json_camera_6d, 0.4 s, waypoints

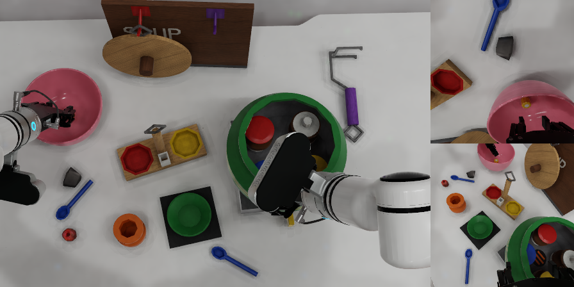R 99 61 876, -28 -2 96, 49 -86 12, 61. L -283 -61 1036, 12 -23 97, -98 -21 7, 34. Camera 1040, 0 -31 -95
{"right": {"position": [0.099, 0.061, 0.876], "rotation": [-0.824, -0.508, -0.249, 0.494, -0.861, 0.122], "gripper": 0.061}, "left": {"position": [-0.283, -0.061, 1.036], "rotation": [-0.188, 0.950, 0.248, -0.975, -0.211, 0.068], "gripper": 0.034}}

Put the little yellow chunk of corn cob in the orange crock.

{"right": {"position": [0.249, 0.034, 0.902], "rotation": [-0.775, -0.608, -0.173, 0.616, -0.787, 0.009], "gripper": 0.062}, "left": {"position": [-0.281, -0.060, 1.043], "rotation": [-0.127, 0.968, 0.218, -0.989, -0.139, 0.041], "gripper": 0.033}}
